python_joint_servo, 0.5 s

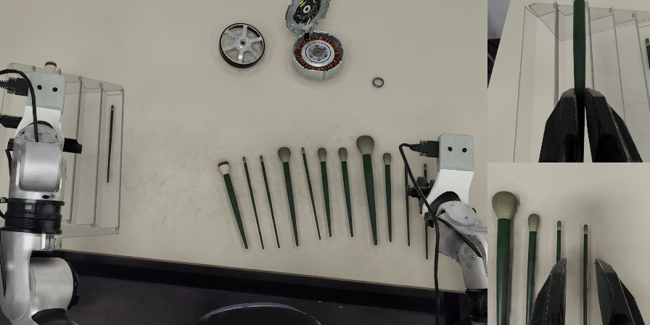R joints -13 -52 -5 -6 72 57 -27, 335 -294 50, 73 -12 -68, -17 -99 -1, 24. L joints -67 46 -26 37 -29 66 -3, 445 298 130, 70 24 -67, -3 -93 -37, 7. Camera 0 4 849, 44 -1 -90, -7 -100 -2
right.servo_j([-0.225, -0.904, -0.090, -0.098, 1.254, 1.002, -0.469])
right.gripper.move(0.024)
left.servo_j([-1.174, 0.797, -0.455, 0.640, -0.498, 1.153, -0.057])
left.gripper.move(0.007)

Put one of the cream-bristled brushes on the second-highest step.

right.servo_j([-0.219, -0.909, -0.112, -0.094, 1.251, 1.006, -0.475])
right.gripper.move(0.025)
left.servo_j([-1.179, 0.801, -0.442, 0.647, -0.488, 1.153, -0.057])
left.gripper.move(0.000)
